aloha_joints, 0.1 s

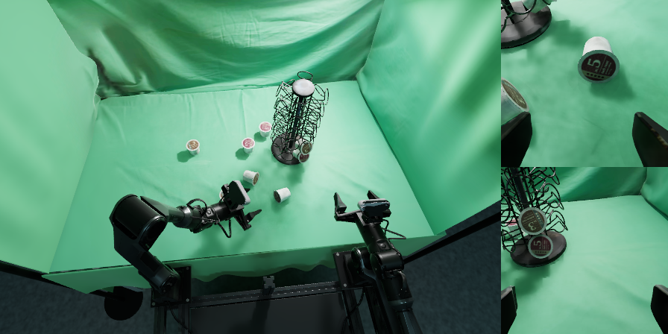R joints 4 0 1 -3 20 7, 176 -286 151, 95 6 -30, 3 -100 -9, 100. L joints -41 95 -21 25 -41 1, 220 22 65, 41 -76 -51, -90 -42 -11, 75. Camera -163 46 991, 48 -3 -87, -8 -100 -1
[-0.714, 1.662, -0.359, 0.441, -0.708, 0.017, 0.75, 0.073, 0.000, 0.021, -0.046, 0.348, 0.127, 1.00]

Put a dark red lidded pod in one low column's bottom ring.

[-0.724, 1.759, -0.416, 0.478, -0.781, 0.036, 0.74, 0.073, 0.000, 0.021, -0.046, 0.348, 0.127, 1.00]
